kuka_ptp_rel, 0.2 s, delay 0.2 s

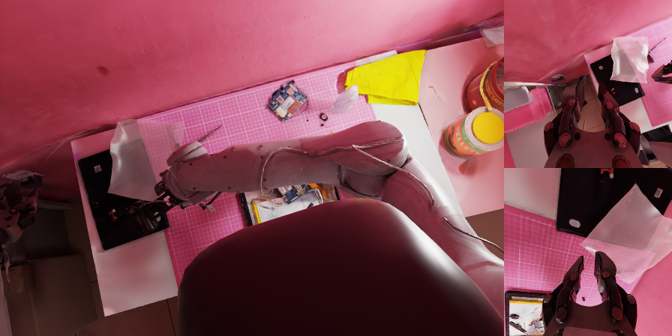R joints -20 -91 -6 -73 -44 -26 52, 332 178 60, 3 40 -92, 93 31 17, 19. L joints 32 15 -9 -116 8 -7 -12, 384 424 218, 66 -24 -71, -34 -94 0, 21. Camera 189 13 1015, 15 -4 -99, -27 -96 0

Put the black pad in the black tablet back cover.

R: PTP_REL {A1 1.16, A2 3.49, A3 -0.20, A4 -1.84, A5 0.80, A6 -2.59, A7 0.19}
R: GRIP(18.3)
L: GRIP(21.2)
